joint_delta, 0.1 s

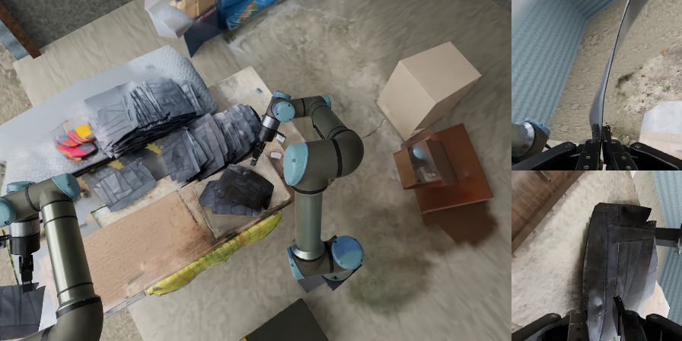R joints 61 -59 91 -80 -61 -71, 533 -377 91, -30 71 -64, -39 52 76, 28. L joints 76 -56 53 -33 -68 68, 524 502 318, -64 55 -54, 72 19 -66, 5. Camera 18 6 1372, 34 -26 -91, -61 -79 0

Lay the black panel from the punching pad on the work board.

R501502502496501501501 L500500500500500500495
